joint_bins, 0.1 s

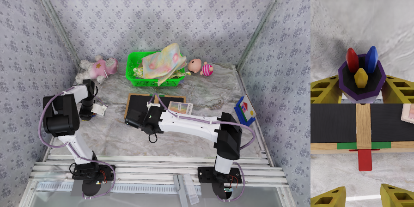R joints 71 102 87 -64 27 70, 197 17 140, 50 -2 -87, -5 -100 0, 35. L joints 7 103 64 -48 -20 98, 306 409 29, -2 34 -94, -100 -3 1, 40. Camera -171 -8 869, 56 2 -83, 3 -100 -1

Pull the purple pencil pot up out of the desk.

127 128 126 131 128 127 122 128 128 128 128 128 128 192
